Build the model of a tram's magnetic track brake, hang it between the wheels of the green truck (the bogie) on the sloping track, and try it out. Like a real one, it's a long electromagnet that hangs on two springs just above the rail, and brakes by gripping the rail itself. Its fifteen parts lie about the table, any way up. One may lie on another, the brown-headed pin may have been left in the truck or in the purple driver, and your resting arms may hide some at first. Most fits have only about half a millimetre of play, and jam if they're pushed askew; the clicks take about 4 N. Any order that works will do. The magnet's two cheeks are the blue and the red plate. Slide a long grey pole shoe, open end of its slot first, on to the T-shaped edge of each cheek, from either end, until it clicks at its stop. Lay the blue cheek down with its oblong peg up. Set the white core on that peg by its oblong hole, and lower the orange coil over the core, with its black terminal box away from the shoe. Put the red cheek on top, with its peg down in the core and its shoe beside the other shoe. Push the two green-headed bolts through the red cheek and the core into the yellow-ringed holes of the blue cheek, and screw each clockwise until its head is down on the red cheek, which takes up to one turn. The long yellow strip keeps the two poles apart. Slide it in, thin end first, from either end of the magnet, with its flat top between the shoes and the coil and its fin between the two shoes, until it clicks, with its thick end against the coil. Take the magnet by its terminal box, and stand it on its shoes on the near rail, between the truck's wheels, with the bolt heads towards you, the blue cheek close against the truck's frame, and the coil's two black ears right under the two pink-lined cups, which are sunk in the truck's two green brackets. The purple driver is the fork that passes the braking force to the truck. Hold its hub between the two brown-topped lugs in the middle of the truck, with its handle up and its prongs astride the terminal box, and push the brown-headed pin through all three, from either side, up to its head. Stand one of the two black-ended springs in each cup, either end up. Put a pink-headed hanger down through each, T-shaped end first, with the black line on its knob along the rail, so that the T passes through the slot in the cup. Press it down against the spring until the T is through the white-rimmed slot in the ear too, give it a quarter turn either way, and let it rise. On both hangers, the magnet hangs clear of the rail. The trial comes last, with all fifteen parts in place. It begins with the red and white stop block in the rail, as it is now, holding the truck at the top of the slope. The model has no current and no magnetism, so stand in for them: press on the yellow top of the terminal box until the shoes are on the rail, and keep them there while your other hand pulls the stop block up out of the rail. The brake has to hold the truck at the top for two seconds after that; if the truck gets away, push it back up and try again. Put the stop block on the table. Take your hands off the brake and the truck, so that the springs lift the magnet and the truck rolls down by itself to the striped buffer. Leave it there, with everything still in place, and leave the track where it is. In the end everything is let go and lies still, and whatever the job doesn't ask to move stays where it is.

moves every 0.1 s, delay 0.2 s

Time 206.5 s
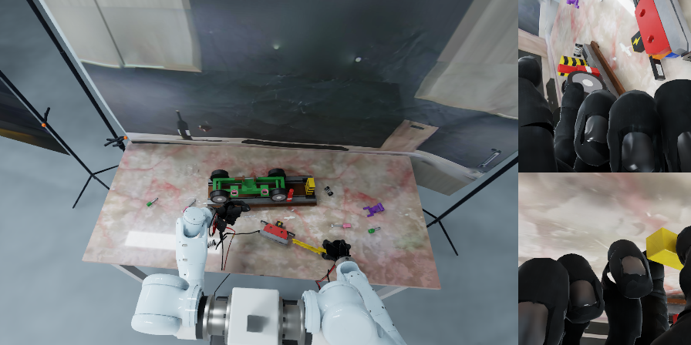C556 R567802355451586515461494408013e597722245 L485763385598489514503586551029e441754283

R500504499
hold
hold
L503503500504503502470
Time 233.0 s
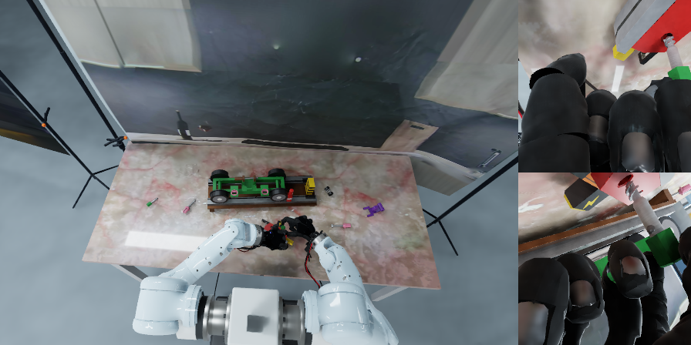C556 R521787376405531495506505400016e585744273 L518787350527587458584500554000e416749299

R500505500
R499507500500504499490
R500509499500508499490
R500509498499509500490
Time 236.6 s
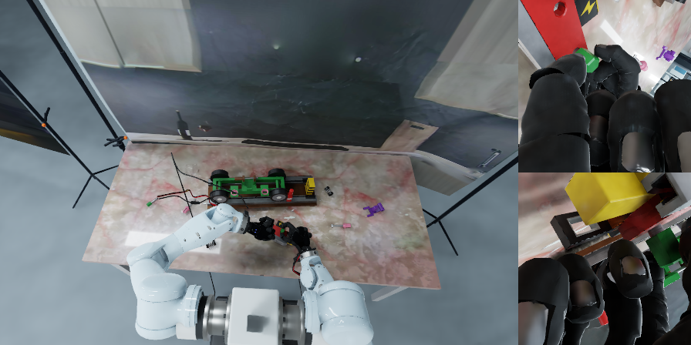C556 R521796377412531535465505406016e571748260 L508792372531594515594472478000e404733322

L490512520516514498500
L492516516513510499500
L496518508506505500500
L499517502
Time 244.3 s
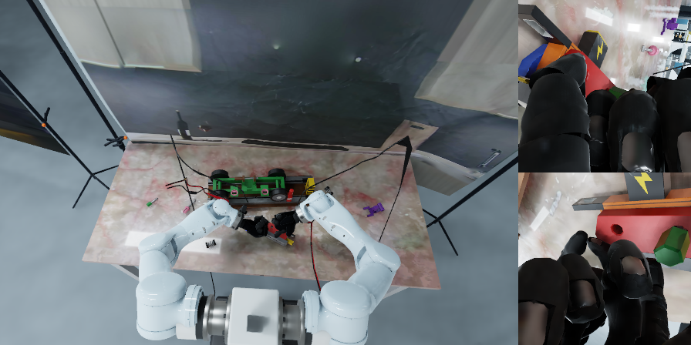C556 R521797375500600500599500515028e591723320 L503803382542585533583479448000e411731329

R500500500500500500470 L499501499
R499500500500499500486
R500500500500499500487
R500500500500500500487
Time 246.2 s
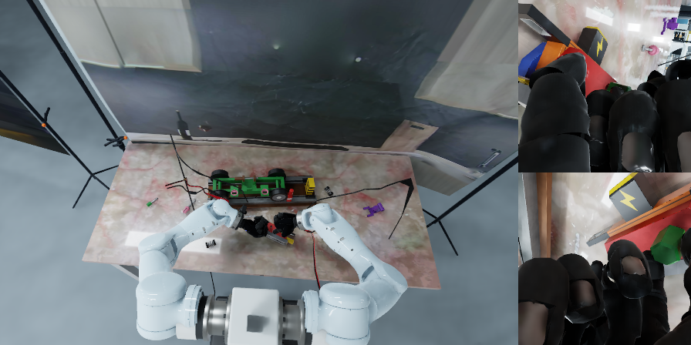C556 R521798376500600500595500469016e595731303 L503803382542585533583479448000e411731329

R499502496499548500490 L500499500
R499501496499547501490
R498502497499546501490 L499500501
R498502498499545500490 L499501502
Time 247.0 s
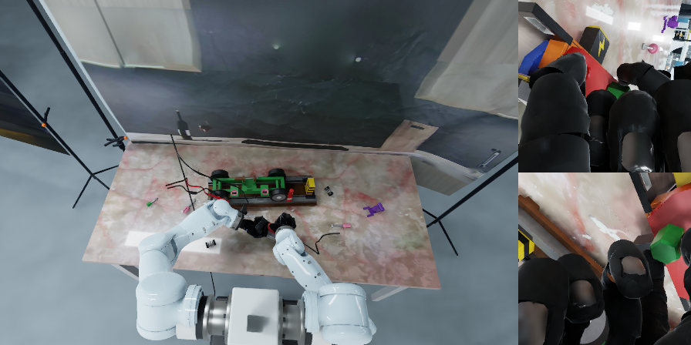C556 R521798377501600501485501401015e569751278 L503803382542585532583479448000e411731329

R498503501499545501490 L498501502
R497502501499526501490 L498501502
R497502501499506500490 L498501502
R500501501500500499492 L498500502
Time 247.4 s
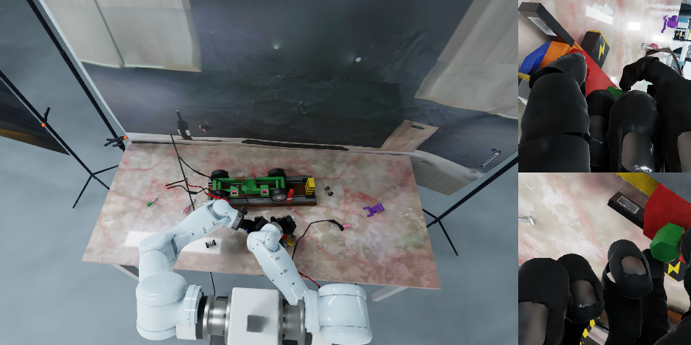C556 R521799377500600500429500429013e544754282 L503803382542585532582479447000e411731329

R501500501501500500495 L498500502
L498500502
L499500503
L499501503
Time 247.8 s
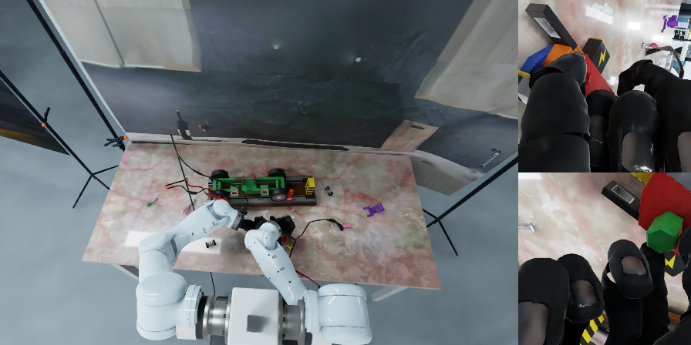C556 R520799377499600500427500431006e542754283 L503803381542585532582479447000e411731329

L498501503
L498500503
R501499501500500499528 L498500503
R501499501500500499528 L498500503
R500500500500500500514 L498500503
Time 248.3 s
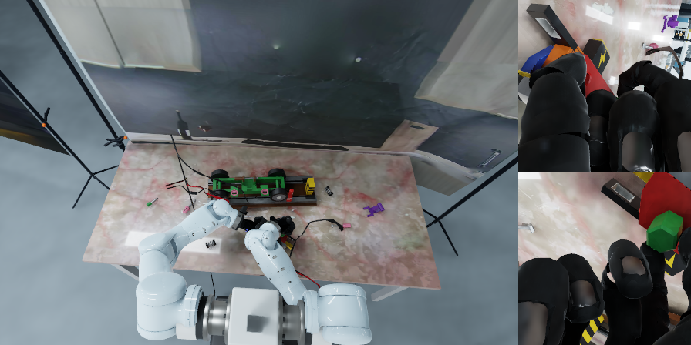C556 R520799377500600500427500431010e542754283 L503803381542585532582479447000e411731329

L498500503
L498500503
L498501503
L498501503
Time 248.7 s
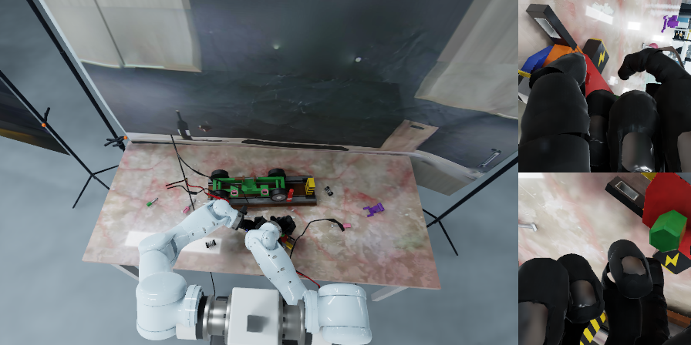C556 R521799377500600500427500431027e543754282 L503803381542585532582479447000e411731329

R499499499500490500500 L499500502
R499497499500480500500 L499500502
R501495498500468499500 L498500503
R500493498500460500500 L498499503
R503493497501457500500 L499499502
R503493498501455500500 L499499502
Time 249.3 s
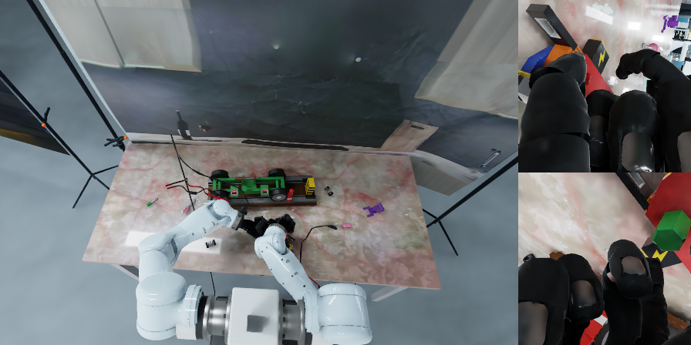C556 R520798377499600499457499410027e557753280 L503803381542585532582479448000e411731329

R505495498501454499500 L499500502
R505496500502454499500 L499500502
R506497501502455499500 L499500502
R507499501501455498500 L499500502
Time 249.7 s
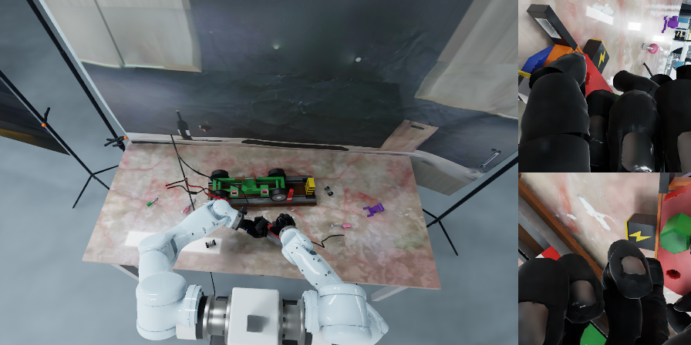C556 R519797375499600499525500403028e582745280 L503803382542585532583479448000e411731329

R507500501501455498500 L499501502
R507500502500455498500 L499501502
R507502502500455498500 L499500502
R506503503500455499500 L499500502
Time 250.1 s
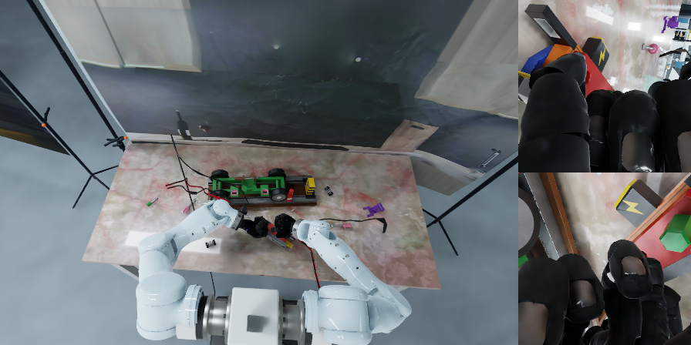C556 R520796373499600501582501442028e596734292 L503803382542585532583479448000e411731329

R505505501499458499500 L499500502
R505506501499460498500e483475556 L499500502
R505506502500470498500e482480544 L499499502
R505505503501479498500 L499499502
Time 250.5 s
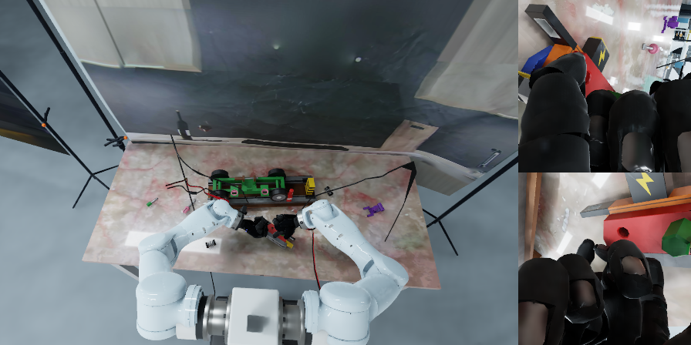C556 R520797373498600500600502501028e595726312 L503803382542585532583479448000e411731329

R503504502500490498500 L499499502
R501502502 L499499502
L499500502
L499500502
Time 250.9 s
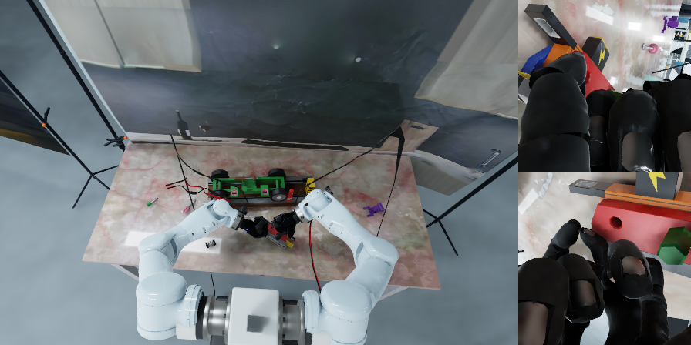C556 R521798373500600500597500526028e590721323 L503803382542585532583479448000e411731329

L499500502
L499500502
L499500502
L499500502
L499500502
R501500500 L499500502
R502500499 L499500502
L499500502
L499500502
R500500499500499500470 L499500502
R500500499500500500470 L499500502
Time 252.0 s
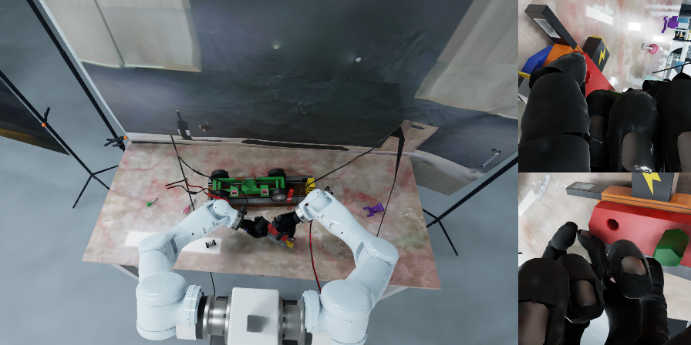C556 R522798373500600500597500526028e590721323 L503803382542585532583479448000e411731329

R500500500500500500488
R500500500500500501488
R500500500500500501488
hold
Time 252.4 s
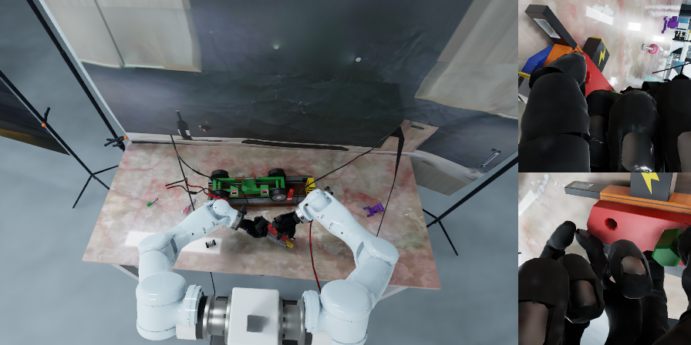C556 R522798373501600500597499526015e590720323 L503803382542585532583479448000e411731329

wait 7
R499501500500510500490 L500499502
R499502500500520500490
R499502499501527499490
R499502499500532499490
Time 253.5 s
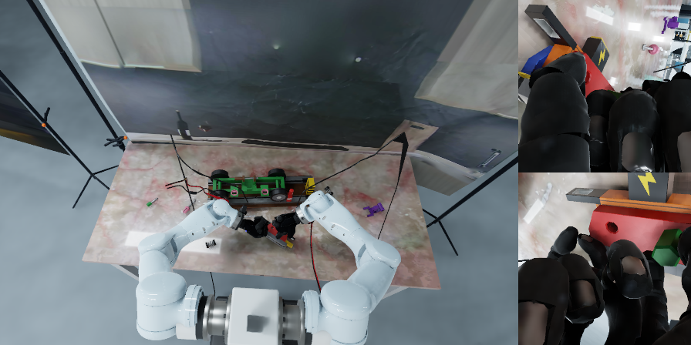C556 R522798373499600500599501515015e592722319 L503803382542585532583479448000e411731329

R499502498500529500490
R500502498501524500490
R500502498501523499490e507507474
R500502498500523499490e505506477
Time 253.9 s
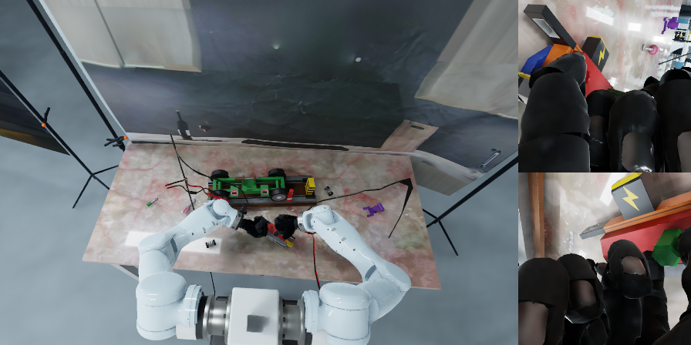C556 R521799374500600500596500473015e597728305 L503803382542585532583479448000e411731329

R500502498500522499490
R500502498500523500490 L500499500
R500502498500523500490
R500502497499523499490
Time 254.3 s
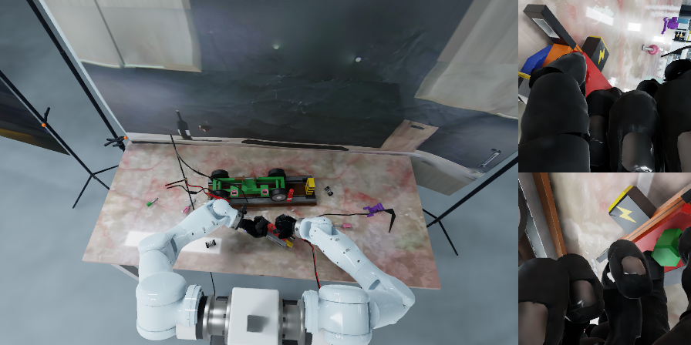C556 R521799374500600501581501441015e598731295 L503803382542585532583479448000e411731329

R500500500500500500490
R500500500500500500490 L500500500
R501500502500506499490
hold
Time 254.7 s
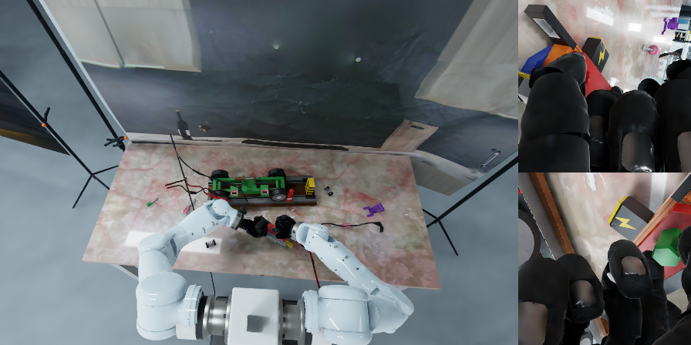C556 R521799374499600501569501428015e597734290 L503803382541585532583479448000e411731329

L501501501
hold
L500500500
L500499500
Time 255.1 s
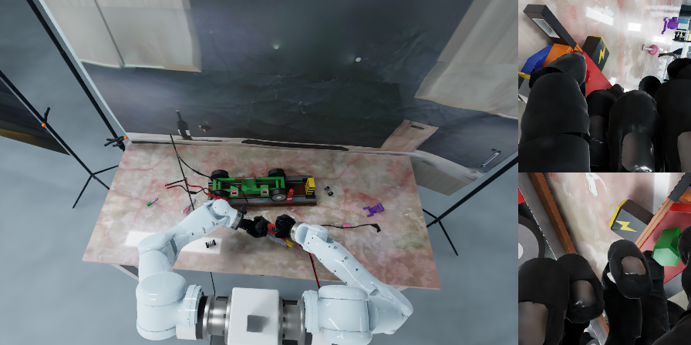C556 R521799374500600501566501425015e597734289 L503803382542585532583479448000e411731329

L500498500
L501499500
L501500501
hold
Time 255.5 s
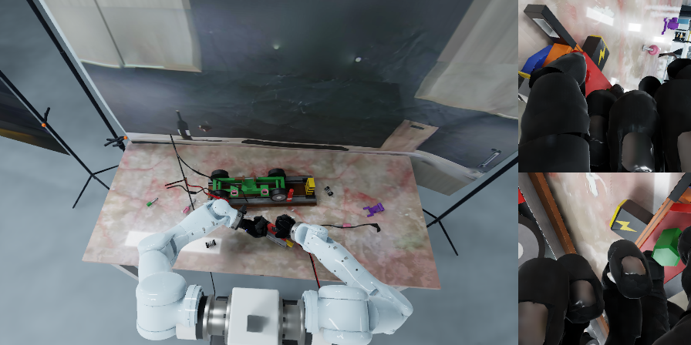C556 R521799374500600501566500425015e597734289 L503803382541585532583479448000e411731329

R500500500500500500519
R500500500500500500519
R500500500500500500512
hold
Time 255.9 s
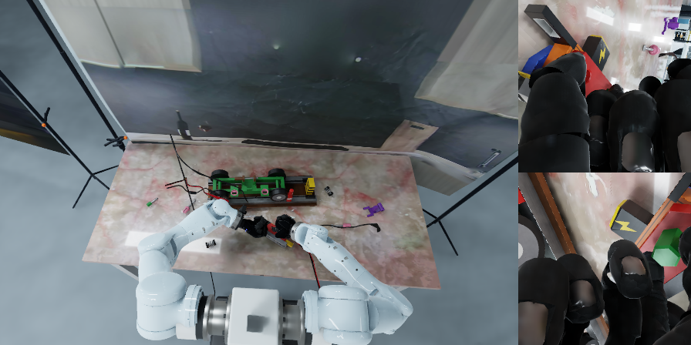C556 R521799374500600501566500425021e597734289 L503803382541585532583479448000e411731329

hold
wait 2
R500491500
R500483500
R500474500
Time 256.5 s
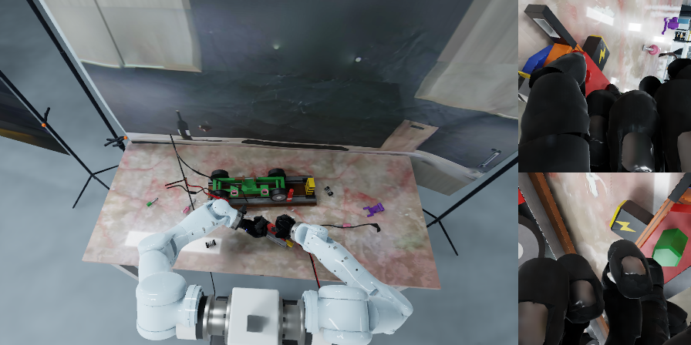C556 R521799374500600501566500425028e597734289 L503803382541585532583479448000e411731329

R500469501
R499474502
R499481502
R506485504 L501490501
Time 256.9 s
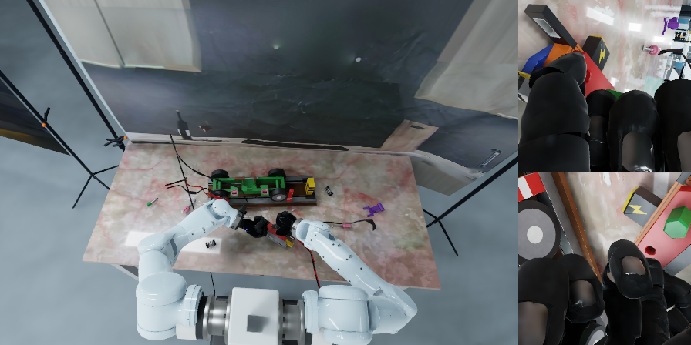C556 R521789374500600500566500425028e599732289 L503803382541585532583479448000e411731329

R512484509 L501479501
R520479515 L489470503498494495534
R525474518 L478466506496489492534
R530469522 L460482507492483490520
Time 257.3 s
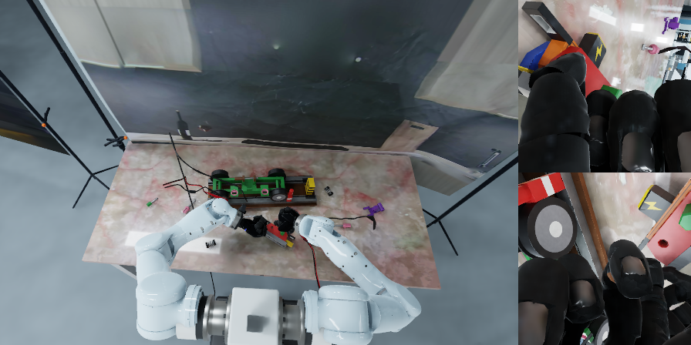C556 R524782376500600500567500425028e601729290 L501799382541586532584478450006e407730327

R532467524 L454491509490479487500
R533466525 L447500508489477487500
R533466525 L448500508489477486500
R533467524 L448502508489477487500
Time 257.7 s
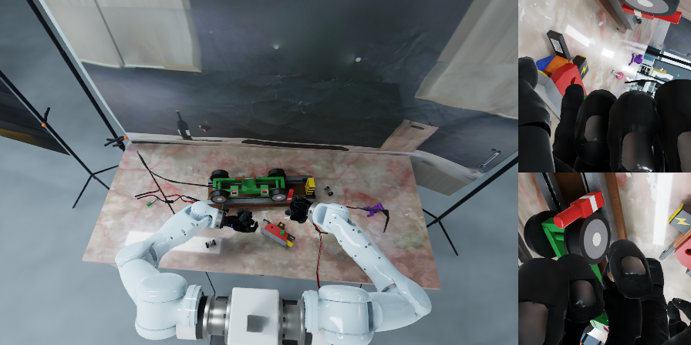C556 R536770383500600500567500426028e606723293 L485793385545583531589460477032e395729318

R532467524 L447502509489477487500
R528471521 L447501509489477487500
R524475518 L447501509489477488500
R517482513e506484507 L448501508489477488500
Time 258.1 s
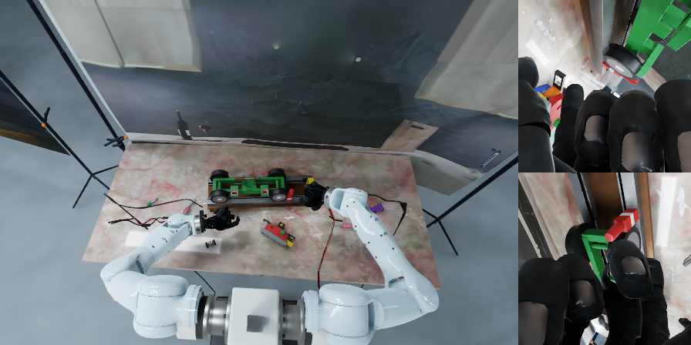C556 R548759391500600500567500426028e609717296 L466794388550580532582444511032e389729308

R512487510e506483506 L447501509489477487500
R506495504 L447501508489477487500
R501499501 L447501508489477488500
L448501508489477488500
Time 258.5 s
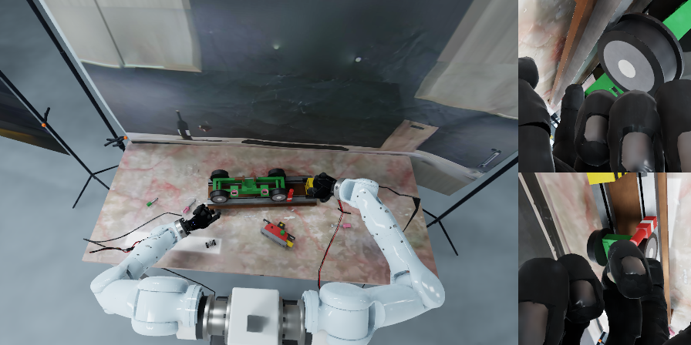C556 R556750396500600501566500425028e611712299 L442795393553577536558436551032e384728298

L448500509489477487500
Re504490501 L448500509489477487500
Re505488501 L448500509489477488500
L448500508489478488500
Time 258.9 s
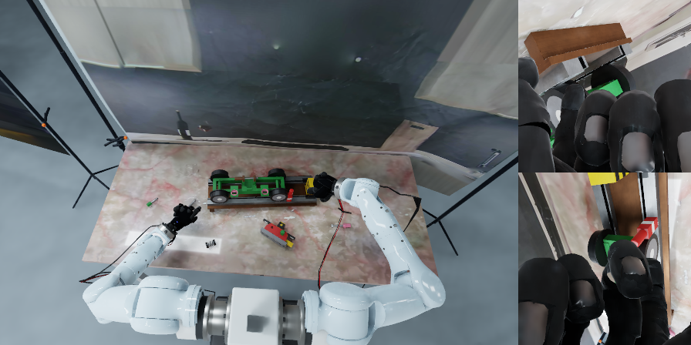C556 R556750397501600501566500425028e611711299 L423796396554574540528439574032e382726293

L450498509490478487500
L449498510490477487500
L449498509489477488500
L449497510489478488500
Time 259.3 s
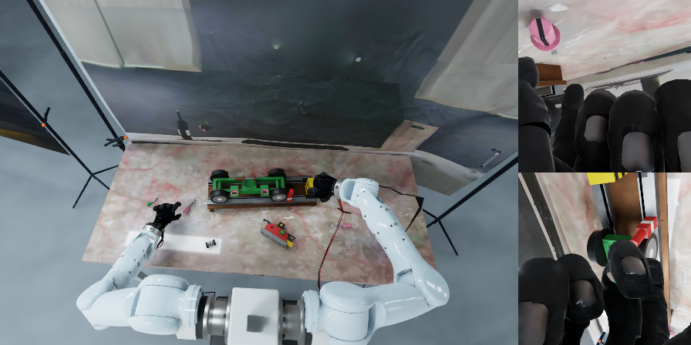C556 R556750396500600501567500425028e612708299 L398797400553571545485455588032e380725288

Re503492501 L449496511490478488500
Re503491501 L447497511490477488500
L447497512490476488500
L455495511492480489500
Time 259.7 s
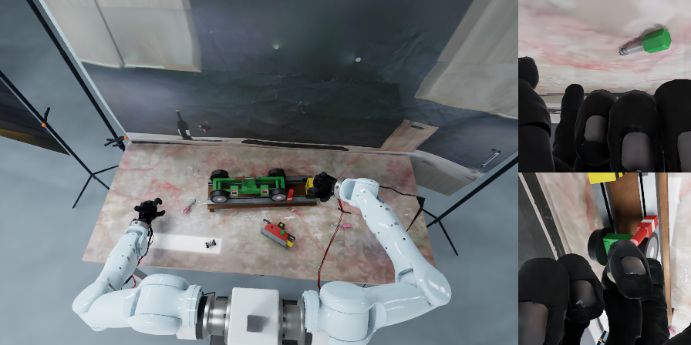C556 R555750397500600501566501425028e612707299 L377799403551571549450478584032e379723287

L464495510494484491500
L473496508496488494500
L481496508498491495500
L491497506499495497500
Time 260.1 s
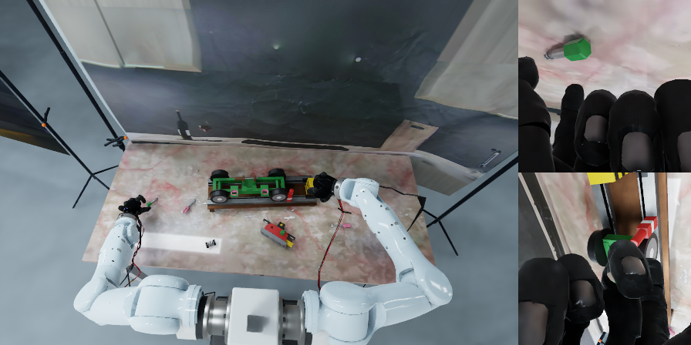C556 R556750396500600501566500425028e613706299 L359799406547572552428497569032e379723290

L498497504
L501498503
L501498503
L501498503
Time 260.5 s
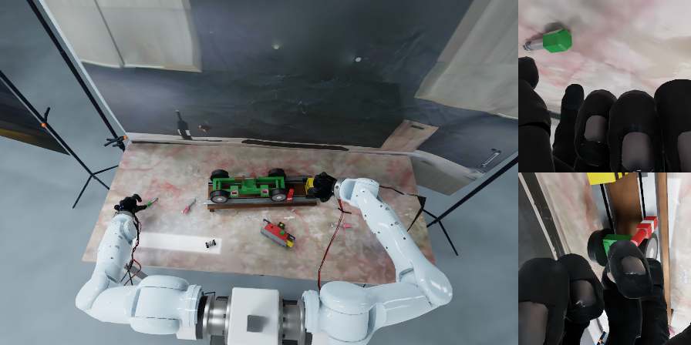C556 R556750396500600501566500425028e613706299 L356799407546571553424500565032e380723292

L501498503
L501498503
L500498502
hold
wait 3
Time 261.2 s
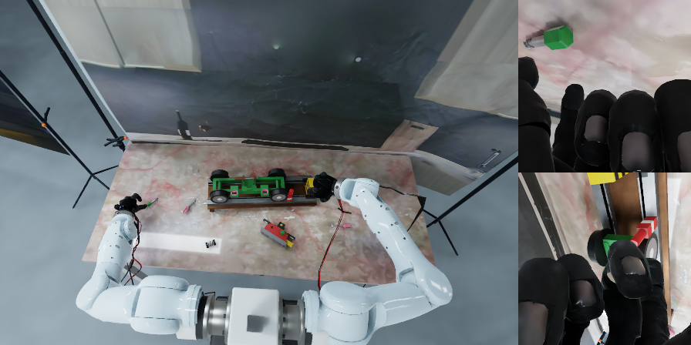C556 R556750396500600501566500425028e613706299 L356798408546571553424500565032e380724293

L501504503500502500500
L502508505500504500500
L501514507500506500500
L501518508500508500500
L501519508500505499500
L501519508500502499500
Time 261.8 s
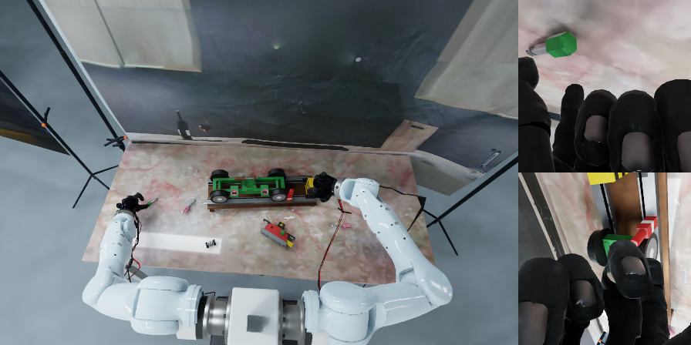C556 R556750396500600501566500425028e613706299 L357802410550571550429500571032e383726297

L503516506
L503513504
L501508502
L501504501
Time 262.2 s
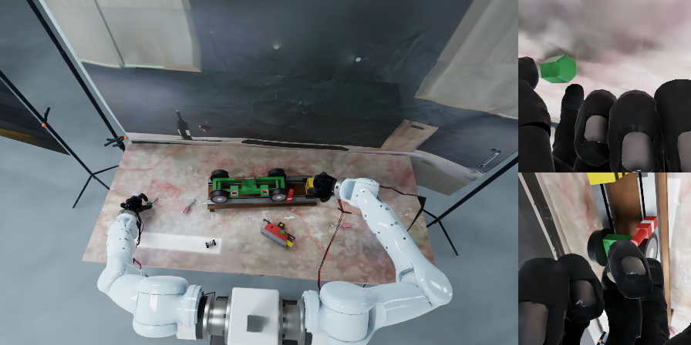C556 R556750396500600501566500425028e613706299 L358809413552570548432501573032e389729306

hold
hold
L500501499500500501467
L500501499500500501467
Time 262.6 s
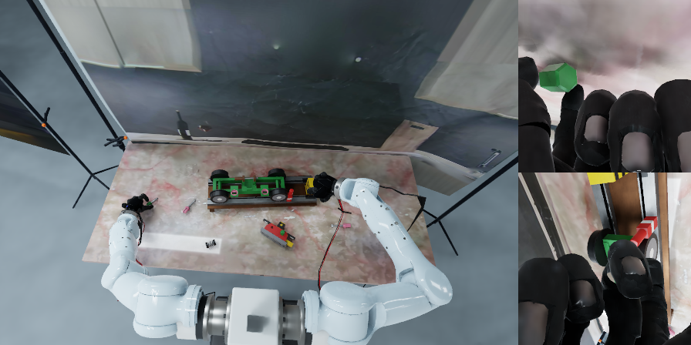C556 R556750396500600501566500425028e613706299 L359810413552570548432501573032e390730309

L500501499500500500486
L499501499500500500486
L499501498500500500486
L500497499
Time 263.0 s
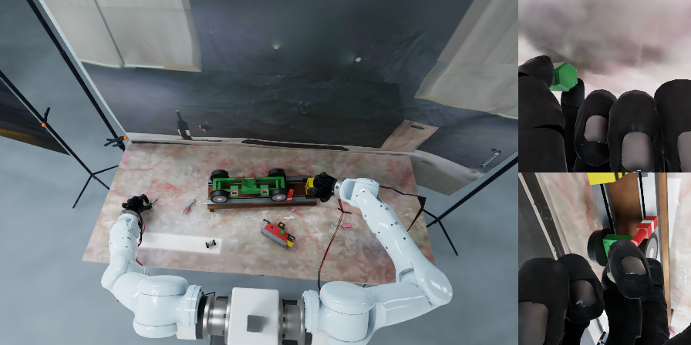C556 R556750396500600501566500425028e613706299 L359810413552570549432500573017e390730308

L500493499
L499483499
L499475499
L499478499
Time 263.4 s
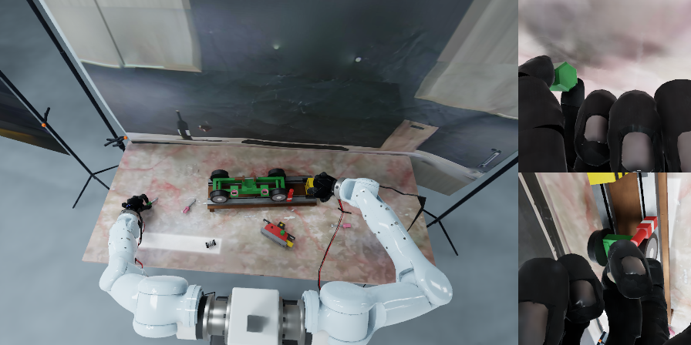C556 R556750396500600501566500425028e613706299 L359809413552570548432500573017e389730307

L500484499
L500493499
L499497500
hold
